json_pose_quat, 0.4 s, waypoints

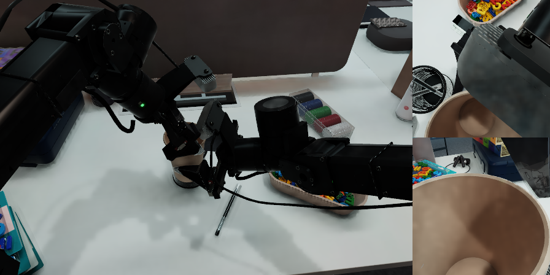R 363 33 188, 36 88 -30, 92 -38 -1, 61. L 367 29 246, 16 -55 -82, -95 -30 2, 87. Camera -23 48 607, 72 -10 -69, -13 -99 0
{"right": {"position": [0.363, 0.033, 0.188], "rotation": [0.330, -0.673, -0.447, -0.489], "gripper": 0.061}, "left": {"position": [0.367, 0.029, 0.246], "rotation": [0.186, 0.769, -0.563, 0.239], "gripper": 0.087}}

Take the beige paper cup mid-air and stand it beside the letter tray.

{"right": {"position": [0.363, 0.028, 0.188], "rotation": [0.322, -0.676, -0.440, -0.495], "gripper": 0.059}, "left": {"position": [0.354, 0.055, 0.272], "rotation": [0.186, 0.777, -0.552, 0.239], "gripper": 0.088}}
